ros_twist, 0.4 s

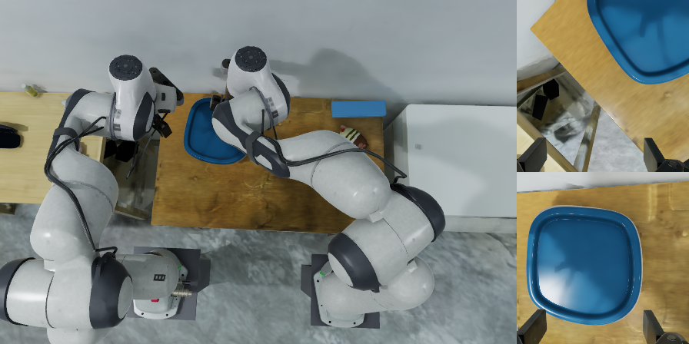R 476 63 257, 0 14 -99, -2 -99 -14, 88. L 438 306 256, -3 8 -100, -66 -75 -4, 88. Camera 69 -19 1358, 21 0 -98, 4 -100 0

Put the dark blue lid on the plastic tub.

right_twist: {linear: {x: 0.000, y: -0.001, z: 0.000}, angular: {x: 0.00, y: 0.00, z: 0.00}}
right_gripper: {position: 0.088}
left_twist: {linear: {x: 0.000, y: 0.000, z: 0.000}, angular: {x: 0.00, y: 0.00, z: 0.00}}
left_gripper: {position: 0.088}
